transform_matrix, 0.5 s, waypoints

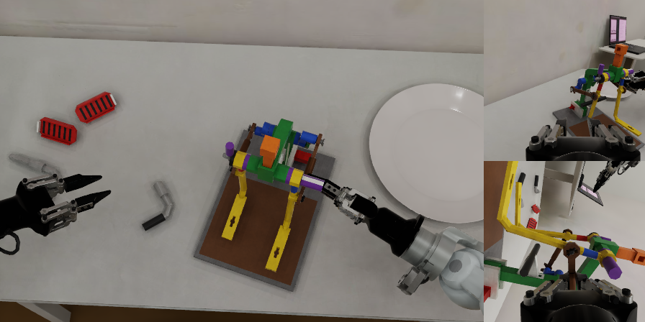R 508 -90 181, 49 87 5, -24 8 97, 12. L 441 252 241, 54 -76 -37, -77 -62 16, 34. Camera 113 -1 1092, 42 3 -91, 8 -100 0
right matrix: -0.839 -0.238 0.488 0.508 0.485 0.076 0.871 -0.090 -0.244 0.968 0.052 0.181; gripper: 0.012
left matrix: 0.347 -0.770 0.536 0.441 -0.196 -0.618 -0.761 0.252 0.917 0.158 -0.366 0.241; gripper: 0.034

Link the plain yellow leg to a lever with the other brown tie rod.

right matrix: -0.841 -0.233 0.489 0.507 0.483 0.087 0.872 -0.090 -0.245 0.969 0.040 0.179; gripper: 0.035
left matrix: 0.347 -0.770 0.535 0.441 -0.196 -0.618 -0.762 0.252 0.917 0.160 -0.365 0.241; gripper: 0.035
